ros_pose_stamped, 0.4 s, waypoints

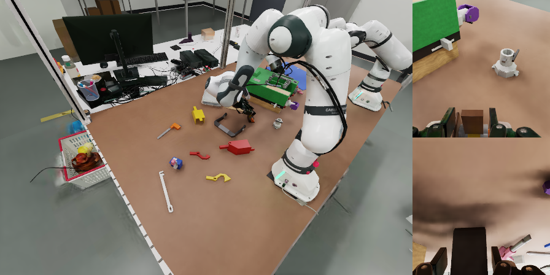R 416 -148 32, -77 -3 -63, 3 -100 1, 54. L 378 352 69, -50 -68 -53, -81 59 1, 42. Camera -50 1170 752, 47 -48 -74, -66 -75 7
right_pose: {position: {x: 0.4161, y: -0.1480, z: 0.0317}, orientation: {x: 0.903, y: 0.014, z: -0.429, w: 0.011}}
right_gripper: {position: 0.0542}
left_pose: {position: {x: 0.3782, y: 0.3525, z: 0.0695}, orientation: {x: 0.399, y: -0.779, z: 0.217, w: 0.432}}
left_gripper: {position: 0.0423}

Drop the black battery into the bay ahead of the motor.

right_pose: {position: {x: 0.4168, y: -0.1472, z: 0.0297}, orientation: {x: 0.904, y: 0.014, z: -0.427, w: 0.008}}
right_gripper: {position: 0.0541}
left_pose: {position: {x: 0.3767, y: 0.3523, z: 0.0674}, orientation: {x: 0.397, y: -0.781, z: 0.217, w: 0.430}}
